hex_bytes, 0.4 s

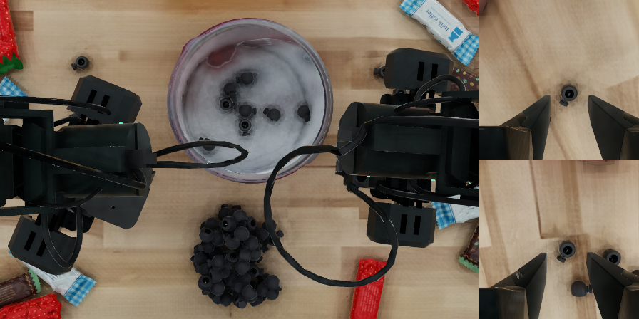R 157 680 22, -20 98 3, 12 0 99, 30. L -140 679 -11, 19 98 -9, -39 -1 -92, 28. Camera 713, 1 100 2, 100 -1 0

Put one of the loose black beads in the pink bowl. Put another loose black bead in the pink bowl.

7FC8058D0800800800A108008028C9800800800A50
